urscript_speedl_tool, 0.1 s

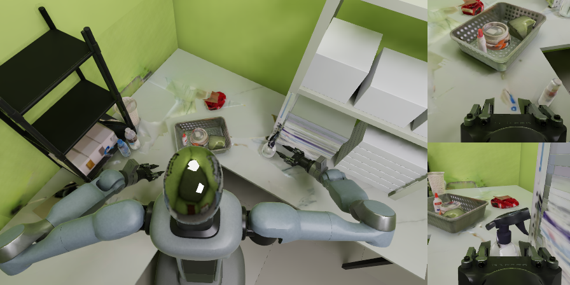R 375 1164 620, -63 34 69, 74 0 67, 49. L -236 1182 510, 48 72 50, 72 0 -70, 41. Camera 1287, 2 87 49, 100 -2 0

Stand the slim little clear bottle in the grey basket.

speedl(in_tool([0.000, 0.000, 0.000, 0.00, 0.00, 0.00]), a=5) # right
rq_move(136) # right
speedl(in_tool([-0.096, 0.151, -0.120, -0.60, 0.24, 0.51]), a=5) # left
rq_move(151) # left
